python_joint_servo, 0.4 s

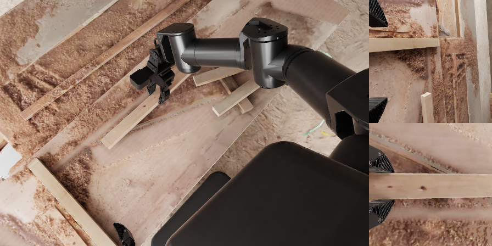R joints -53 -29 74 -49 -1 10 56, 511 -214 39, 1 28 -96, 100 -1 1, 42. L joints 58 12 4 -144 8 26 -1, 269 231 191, 81 -12 -57, -15 -99 -1, 105. Camera 139 22 940, 23 -24 -94, -73 -69 0
right.servo_j([-0.931, -0.513, 1.300, -0.862, -0.011, 0.180, 0.986])
right.gripper.move(0.042)
left.servo_j([1.013, 0.213, 0.075, -2.510, 0.141, 0.447, -0.017])
left.gripper.move(0.105)

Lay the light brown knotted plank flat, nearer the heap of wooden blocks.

right.servo_j([-0.922, -0.442, 1.302, -0.716, -0.002, 0.098, 0.967])
right.gripper.move(0.024)
